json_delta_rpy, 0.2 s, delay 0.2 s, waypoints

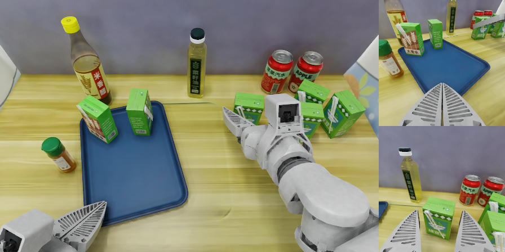R 596 -14 73, 87 10 -48, 11 -99 1, 102. L 381 301 19, 73 -32 -60, -40 -91 -1, 0. Camera 208 121 556, 58 0 -82, 1 -100 0

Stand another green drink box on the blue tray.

{"right": {"position": {"x": 4.2, "y": 4.2, "z": -2.8}, "rotation": {"roll": 0.6, "pitch": -0.6, "yaw": 0.4}}, "left": {"position": {"x": -2.3, "y": 1.0, "z": -1.9}, "rotation": {"roll": 0.1, "pitch": 0.6, "yaw": 0.0}}}
